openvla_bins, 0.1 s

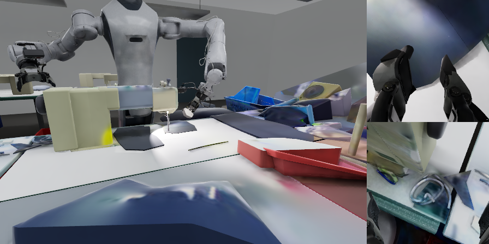R -615 -145 810, 57 72 -39, -71 21 -67, 121. L 20 -43 1045, -57 75 34, 21 -27 94, 29. Camera 308, 0 -96 -27

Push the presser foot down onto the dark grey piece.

128 128 128 128 128 128 255 126 129 124 128 115 135 64
